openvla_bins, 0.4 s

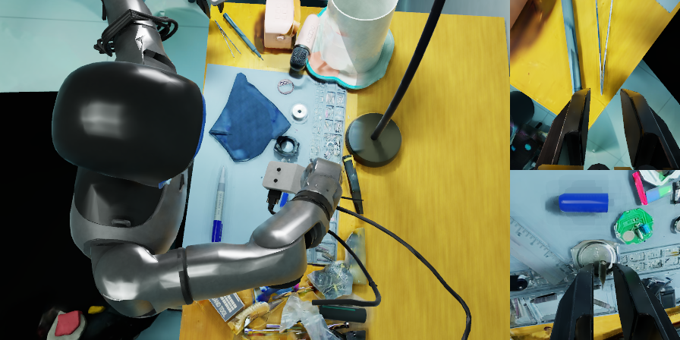R 102 56 914, -4 27 96, 29 -92 27, 14. L -83 -325 989, 18 54 82, -86 50 -14, 22. Camera 915, 0 -27 -96

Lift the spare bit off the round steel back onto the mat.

128 128 128 128 128 128 22 128 128 128 128 128 128 72
